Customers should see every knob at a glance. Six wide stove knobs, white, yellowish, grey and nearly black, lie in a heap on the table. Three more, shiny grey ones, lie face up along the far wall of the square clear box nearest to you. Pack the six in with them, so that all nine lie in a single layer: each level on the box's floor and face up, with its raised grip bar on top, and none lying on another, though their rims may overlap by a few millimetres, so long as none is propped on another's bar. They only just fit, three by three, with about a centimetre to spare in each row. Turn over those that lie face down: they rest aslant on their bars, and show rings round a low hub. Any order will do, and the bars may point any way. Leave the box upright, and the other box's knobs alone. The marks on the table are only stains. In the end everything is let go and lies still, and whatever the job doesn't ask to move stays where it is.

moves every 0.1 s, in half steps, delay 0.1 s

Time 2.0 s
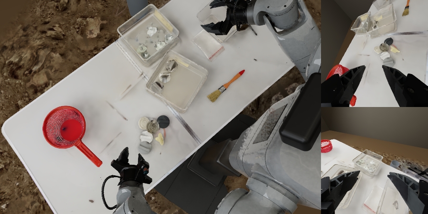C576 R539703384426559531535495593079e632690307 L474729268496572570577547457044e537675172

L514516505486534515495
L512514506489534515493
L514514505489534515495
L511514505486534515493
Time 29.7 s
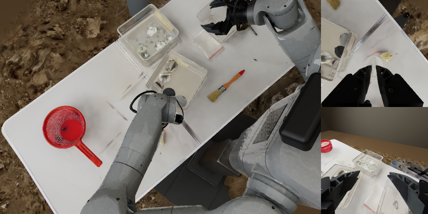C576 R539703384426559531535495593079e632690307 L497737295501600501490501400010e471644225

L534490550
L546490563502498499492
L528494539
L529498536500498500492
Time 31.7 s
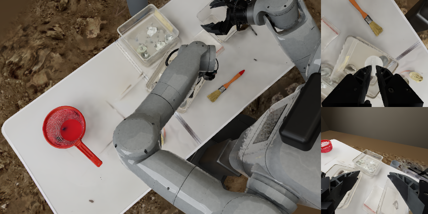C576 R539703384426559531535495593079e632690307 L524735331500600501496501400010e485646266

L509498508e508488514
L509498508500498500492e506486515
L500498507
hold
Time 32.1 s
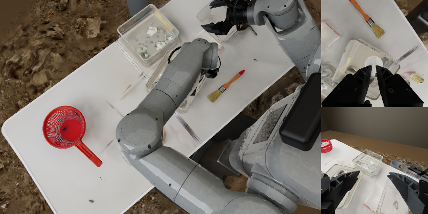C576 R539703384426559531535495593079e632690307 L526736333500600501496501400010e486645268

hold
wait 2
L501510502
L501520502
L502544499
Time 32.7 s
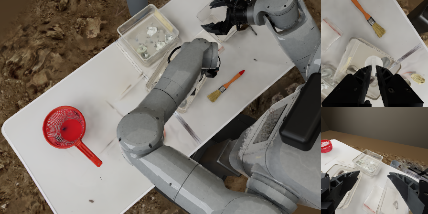C576 R539703384426559531535495593079e632690307 L525736333499600501497501400010e487646269

L502554499
L504548495498500497492
L502538496
L500532497
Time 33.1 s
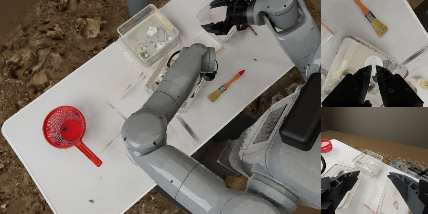C576 R539703384426559531535495593079e632690307 L526745333500600501497501400010e489650269

L502530499
L502524499
L502520499
L502516499
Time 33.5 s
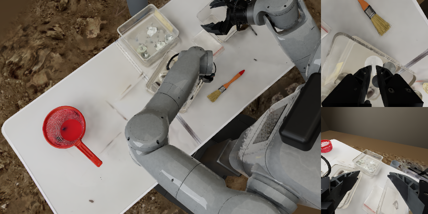C576 R539703384426559531535495593079e632690307 L525750333501600500497500400010e490653269

L502514499
L502514499
L502514499
L502514499
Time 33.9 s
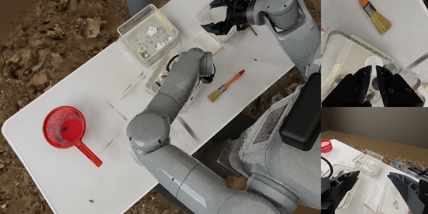C576 R539703384426559531535495593079e632690307 L526753333501600500497500400010e491654269

L502508499
L502504499499500498514
L502502499499500498509
L502500499500500500506
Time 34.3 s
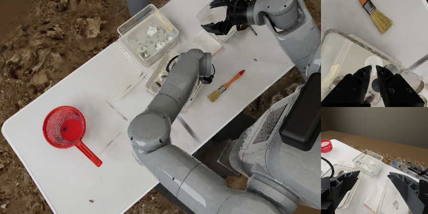C576 R539703384426559531535495593079e632690307 L525754333501600500497500400015e492655270

L504500499
L504500499
hold
hold
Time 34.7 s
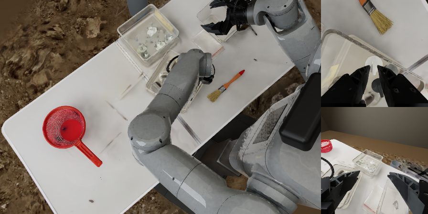C576 R539703384426559531535495593079e632690307 L526754333501600500497500400018e492655269

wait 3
L500484500
L500470500
L493442498501502502504
L487424492504506505500
L471436474507512510515
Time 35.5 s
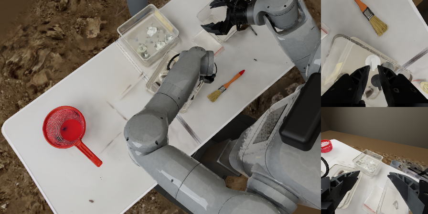C576 R539703384426559531535495593079e632690307 L525745332500600501495501400021e488650267

L458460456509514513513
L466482460505510511508
L466492458504510509515
L458498449505514511514
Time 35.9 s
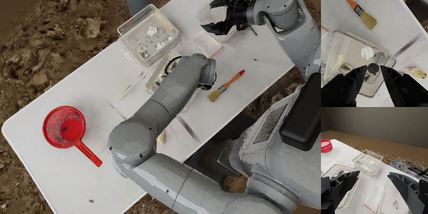C576 R539703384426559531535495593079e632690307 L519740325493600506488505401037e481644261

L451502439507514512508e465490439
L456506440507514512514e469494438
L458512436505512511514
L458512439505512511508
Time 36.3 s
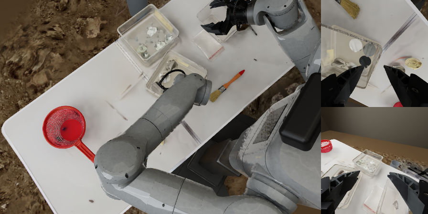C576 R539703384426559531535495593079e632690307 L510740315485598512477509403057e475642251

L453512440505512511508
L455514439505512511507
L457514442503512510500
L473508460502508506500
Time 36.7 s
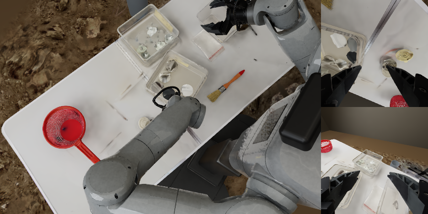C576 R539703384426559531535495593079e632690307 L501743304479596519468511406067e472639240

L478506469502506506500
L479506471502506506500
L478508469502504506500
L481506477504504505500e498500470
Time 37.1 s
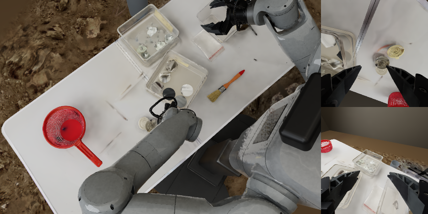C576 R539703384426559531535495593079e632690307 L496744297475594522463512408067e470637233

L485504479e498502474
L491504482500502503500
L492504486
L490502490501502502500
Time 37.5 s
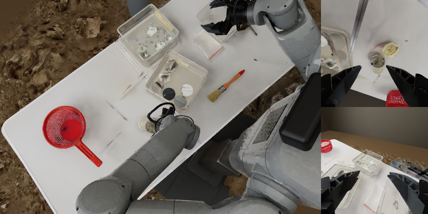C576 R539703384426559531535495593079e632690307 L494745294474594524461512409067e470637230

L490502490
L491502487500502503500
L490502490
L492502493
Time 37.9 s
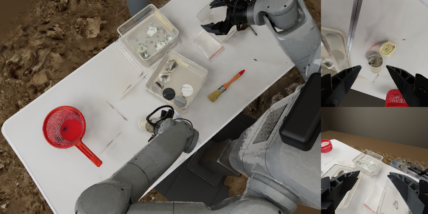C576 R539703384426559531535495593079e632690307 L493745292473593525459512409067e470636228

L495500496
hold
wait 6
L495514504
L492528509498502501500
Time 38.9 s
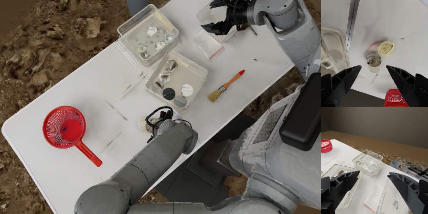C576 R539703384426559531535495593079e632690307 L492746292473593525459512409067e470636228

L489536508495502504500
L490534507
L491530504497500502500
L492526503
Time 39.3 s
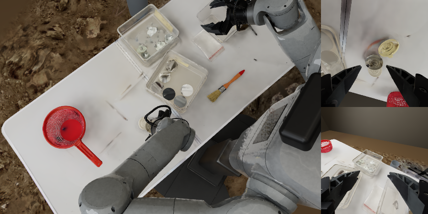C576 R539703384426559531535495593079e632690307 L490751294471593523458510410067e470639231

L495520504
L497516502498498501500
L497514502
L497514502
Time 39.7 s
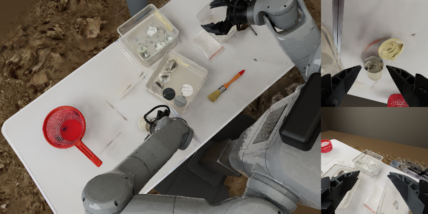C576 R539703384426559531535495593079e632690307 L489755294470593522458508409067e471641233

L497512502498500501500
L498512504
L500510503
L498506501500500500474
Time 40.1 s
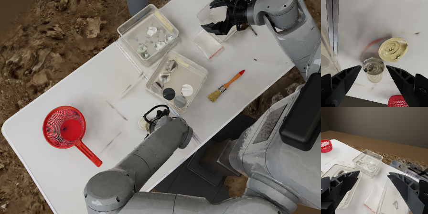C576 R539703384426559531535495593079e632690307 L488757295470593522458507409067e471643235

L500502500500500500474
L500502500500500500484
L500502500498500501487
L500502500498500501487
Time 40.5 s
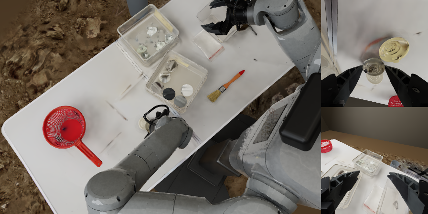C576 R539703384426559531535495593079e632690307 L488758295470593522458507410055e471643235

L500500500500500500487
hold
hold
hold
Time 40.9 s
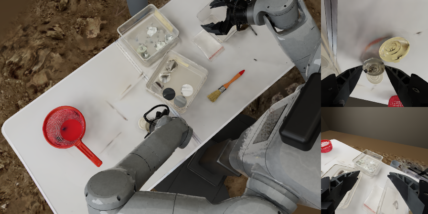C576 R539703384426559531535495593079e632690306 L488758295470593522458507410055e471643235

hold
R488506484500494503500 L502490499
R478512467498490504500 L502478499
R468522449495484506490 L500462503503500498490
R462524441496480508490 L500454507506500495490
R461526437495480506494 L500452510508500494490
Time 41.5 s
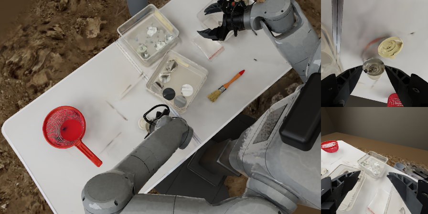C576 R533705376420556523525497597071e632690304 L488752295471593523458509410055e471640232

R476518458495488504500 L500468507506500495490
R475516459496486505493 L502470516511500492490
R468520449496480508493 L508466524518502487490
R465524442494478509495 L505462526519502486490
